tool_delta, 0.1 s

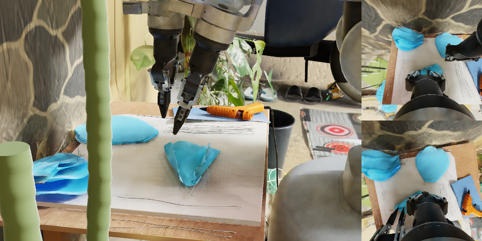R -37 363 1048, -3 100 1, 33 0 94, 1. L -6 349 931, -33 94 6, 19 1 98, 25. Camera 439, 0 34 94, 100 0 0

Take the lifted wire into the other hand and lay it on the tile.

R514473493500500501499 L500530491500506498501
